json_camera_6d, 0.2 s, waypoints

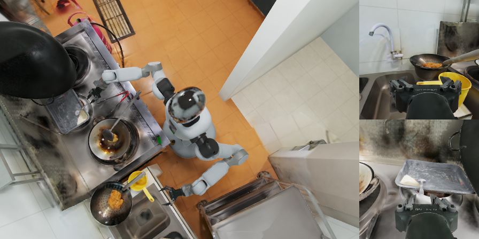R -732 -149 1505, -71 57 41, -61 -79 5, 39. L -139 560 1320, -92 34 17, -32 -94 15, 93. Camera 1754, 0 -19 -98
{"right": {"position": [-0.732, -0.149, 1.505], "rotation": [-0.354, 0.214, -0.910, -0.609, -0.792, 0.051], "gripper": 0.039}, "left": {"position": [-0.139, 0.560, 1.320], "rotation": [-0.215, -0.085, -0.973, -0.317, -0.936, 0.152], "gripper": 0.093}}

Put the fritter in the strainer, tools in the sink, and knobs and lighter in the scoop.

{"right": {"position": [-0.747, -0.134, 1.515], "rotation": [-0.351, 0.207, -0.913, -0.601, -0.797, 0.050], "gripper": 0.030}, "left": {"position": [-0.160, 0.545, 1.301], "rotation": [-0.142, 0.021, -0.990, -0.293, -0.956, 0.022], "gripper": 0.051}}
